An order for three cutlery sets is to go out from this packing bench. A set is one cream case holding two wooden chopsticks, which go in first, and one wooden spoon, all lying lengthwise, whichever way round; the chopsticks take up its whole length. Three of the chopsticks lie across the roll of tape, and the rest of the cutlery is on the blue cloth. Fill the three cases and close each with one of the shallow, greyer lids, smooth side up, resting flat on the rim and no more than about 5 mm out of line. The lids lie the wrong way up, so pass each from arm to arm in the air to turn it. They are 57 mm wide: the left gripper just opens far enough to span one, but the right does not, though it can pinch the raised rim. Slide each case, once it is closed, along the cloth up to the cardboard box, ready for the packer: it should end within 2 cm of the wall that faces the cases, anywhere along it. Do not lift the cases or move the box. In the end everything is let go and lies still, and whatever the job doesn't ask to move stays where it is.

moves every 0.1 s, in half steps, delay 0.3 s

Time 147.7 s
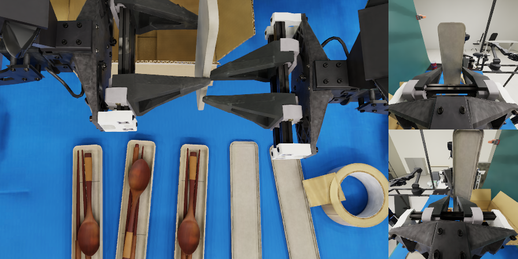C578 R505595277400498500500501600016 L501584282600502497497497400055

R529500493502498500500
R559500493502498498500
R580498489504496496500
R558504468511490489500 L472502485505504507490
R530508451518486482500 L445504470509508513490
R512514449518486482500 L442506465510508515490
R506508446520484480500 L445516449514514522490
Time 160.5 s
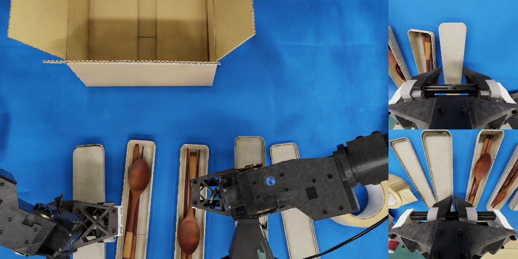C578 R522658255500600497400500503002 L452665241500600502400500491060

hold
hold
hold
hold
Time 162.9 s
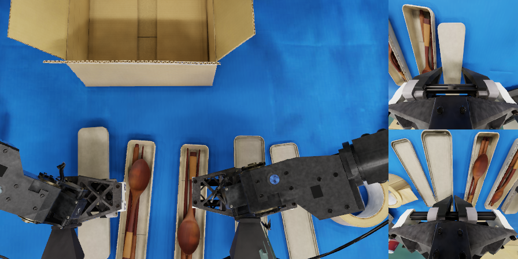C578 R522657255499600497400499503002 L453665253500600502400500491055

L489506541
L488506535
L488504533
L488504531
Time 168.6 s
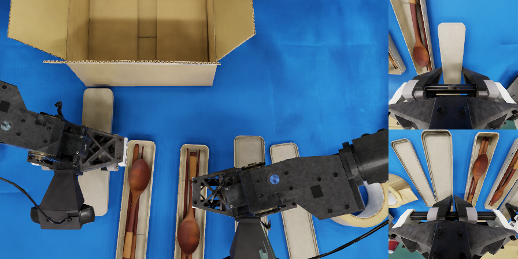C578 R522657255499600497400499503002 L453665270499600501400499498055

R507426509492522521499
R511426511491524523499 L504498500
R511440511492522519499 L502498500
R513440514490522521499 L504480498501500494500
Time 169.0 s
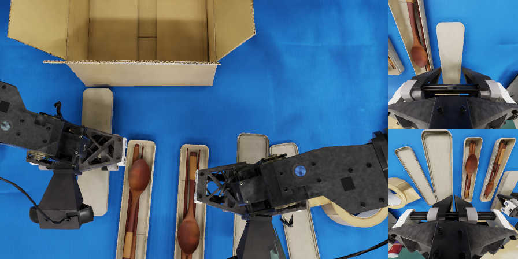C578 R521646255487599494402488513002 L452665270498600501400498498060

R514432516487526525499 L502464500499500492500
R515426524485532528499 L502450498497500490500
R515430524483532528499 L502446498497500490500
R515436528483532528499 L510430499496490481500
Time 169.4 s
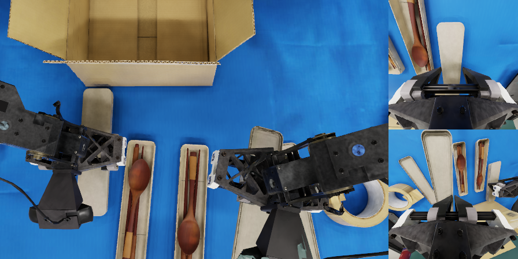C578 R523633257471595491407475528002 L452663270500600501400500498060

R517440530483532528499 L520414498493478473500
R515448530481532528499 L528404499490472469500
R514452532481532526499 L532402502488470468500
R510458533479530526499 L536402504486470466500
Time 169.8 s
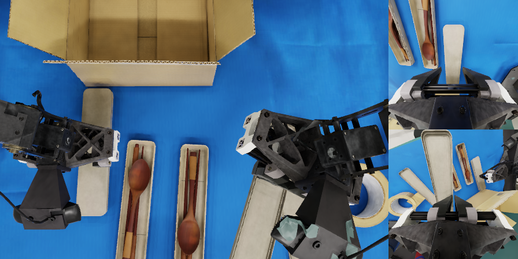C578 R526620261452587488421462549002 L453652270509600499401509491060

R510462533479530526499 L536402506486468466500
R506466533477530528499 L536406506484468468500
R505470531477530528499 L538406506484470468500
R500474534477528528499 L537410508482470466500
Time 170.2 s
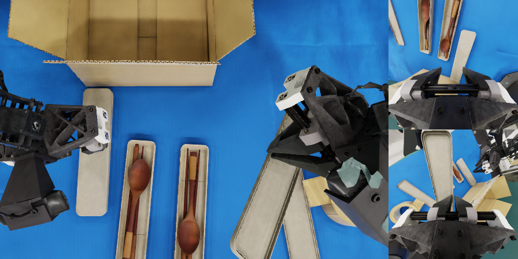C578 R528610266435575489439457567002 L456638269527596496407525472060

R498478534477528526499 L537410508482470466500
R492482535477528528499 L535412510480470465500
R488484533477526528499 L535412510480470465500
R484486532476524530499 L535416510478472465500
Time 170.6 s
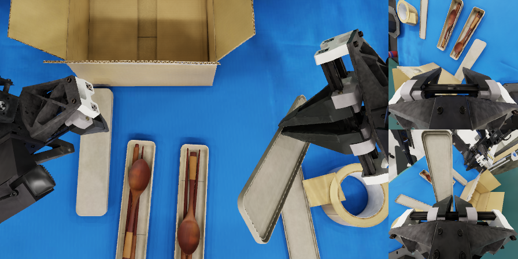C578 R529603271420560492461458582002 L461625270544589493419536453060

R480490532475522527499 L537418510478474465500
R472490531474520529499 L537420512476474465500
R467494528473520529499 L537422512474474465500
R459498525472518531499 L537424512474476467500
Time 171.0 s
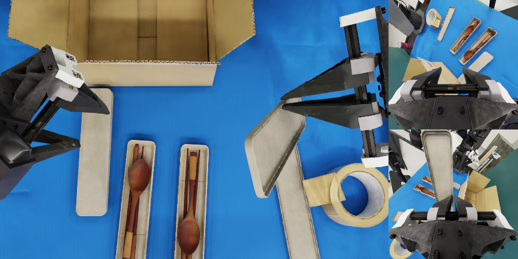C578 R527598276409542497481465592002 L466613271561579491436542436060

R451506523472514531499 L537426510474476465500
R441510519472512531499 L537430510472478465500
R435512521472510531499 L537430510472480465500
R424514515470508533499 L537436512472480465500
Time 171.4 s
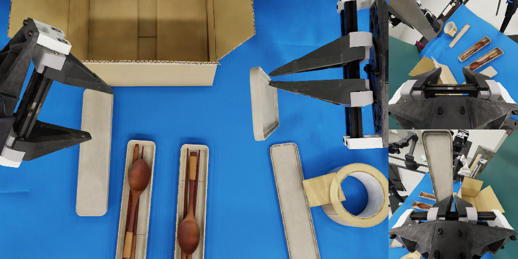C578 R521593280402522502498480598002 L471604272575565490455540420060

R416516512472504533499 L537444512472482467500
R441516505482502520499 L535452510472484467500
R469508505493502509499 L537462512469484468500
R486502500 L537466508470486466500
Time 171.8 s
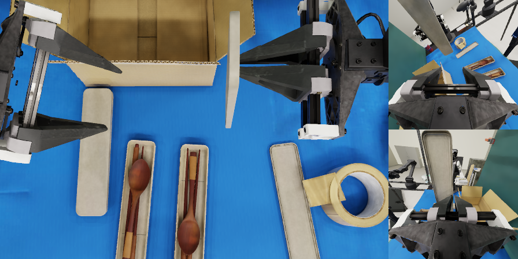C578 R509594283400502505505498600002 L477593273588547490472533410060

R488502501 L539472509469490468500
R488504499 L528482505482494478500
R490504499 L527486507484494480500
R492504499 L528488505480496480500
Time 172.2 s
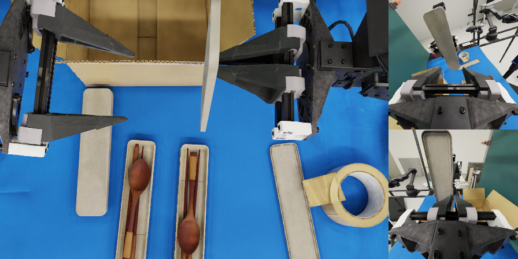C578 R506594283400498506506502600002 L483587274596527491485519403060

R496502500 L528490505480496480500
L518494504489498487500
L516494502491498489500
L516496502489498489500
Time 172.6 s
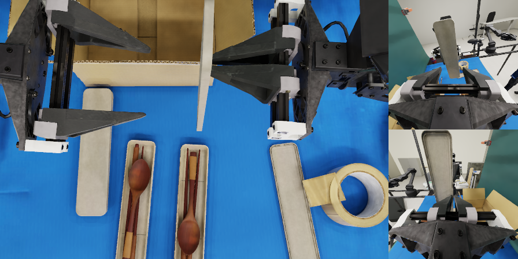C578 R505595283400498506506502600002 L487585275598515491489509401060

L520498502487498486500
L520494500487498486500
L520496500487500486500
L514498500491500491500
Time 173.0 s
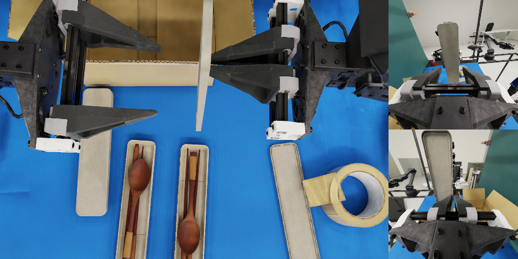C578 R505595283400498506506502600002 L489585275599508491490503401060

L508498501
L504498502
hold
hold
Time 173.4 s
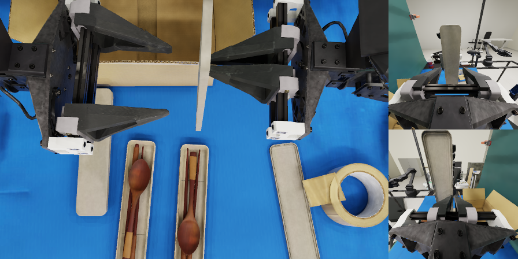C578 R505595283400498506506502600002 L491584275600502491491498400060

hold
hold
hold
hold
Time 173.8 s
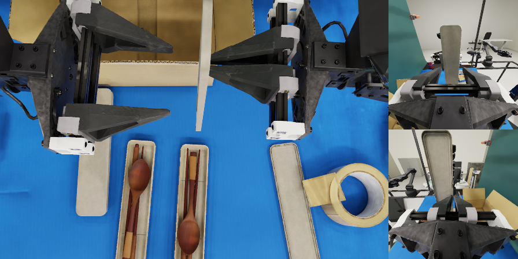C578 R505595283400498506506501600002 L491584275600502491491498400060

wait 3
L514496502
L524496499
L528490501
L526486499
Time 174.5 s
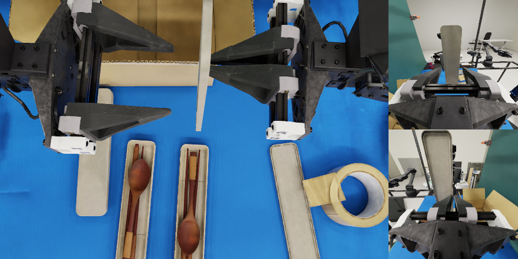C578 R505595283400498506506501600002 L492585275600502491491498400060

L522484501
L522482499
L516482500
L516482500
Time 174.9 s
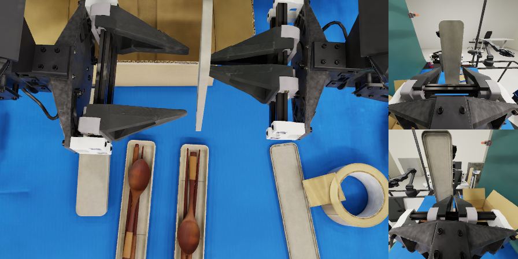C578 R505595283400498506506501600002 L496586275600503491491498400060

L516484500
L518484500
L512482499
L506482499
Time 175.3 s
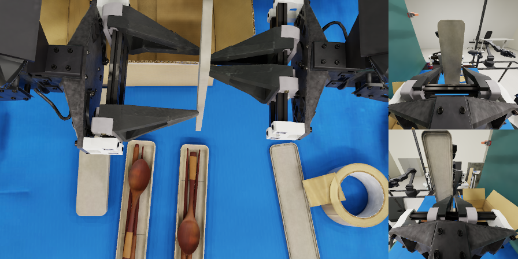C578 R505595283400498506506501600002 L499586275600503491491498400060

L504484500
L502482500
L502484498500500496483
L502482498500500496483
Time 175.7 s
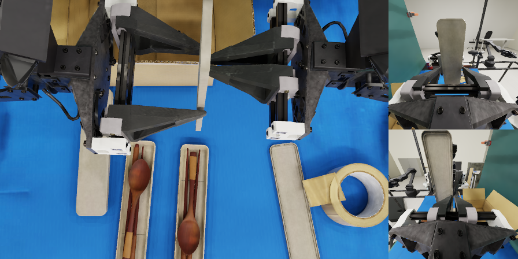C578 R505595283400498506506501600002 L500586275600503491491498400060

L500484498500500496489
L500488498500500498489
L502488498500500498489
L500490498
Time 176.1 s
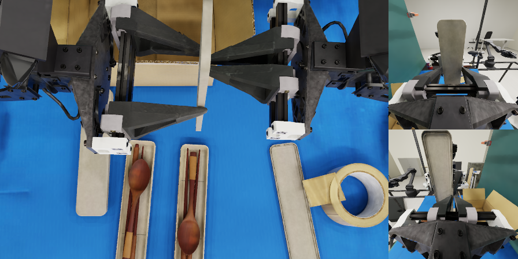C578 R505594283400497506506501600002 L500585275600503491491498400055

R500506500 L500492500
R498504500 L500492500
R498504500 L500492498
R498504500 L500492498
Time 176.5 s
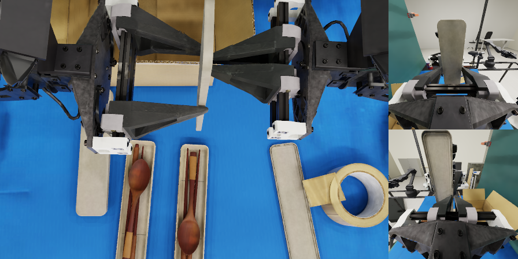C578 R505594283400497506506501600002 L501585275600503491491497400055

R498504500 L500490500
R498504500 L500492498
R498506500 L500492500
R500506500 L498492500
R498506500 L498492500
R498504500 L500492498
R500504500 L500492498
R498506500 L500492500
R498506500 L500492498
R498506500 L500492500
R498506500 L500494500
R498506500 L498492500
R498506500498500498516 L498492500
R498506500498500498516 L500494500
R498506500500498498512 L500494500
hold
L498504500
L498504500
hold
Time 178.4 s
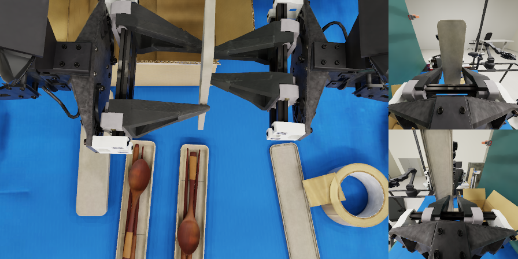C578 R505595283400498505505501600017 L501584275600502491491497400055

R530500497 L498504500
R559502491502498496500 L498506500
R584502486505498494500 L498504498
R564506489505498494500 L498504498
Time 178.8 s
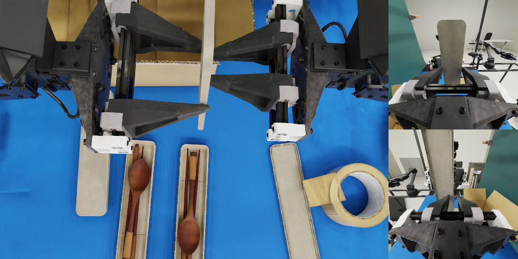C578 R505594283400498505505501600017 L501583275600502491491498400055

R544516465512490485500 L472508485509504509490
R535522444521484474500 L445508470514508516490
R526518451516486480500 L455506473510508515490
R524520450517484478500 L468514464514512520490
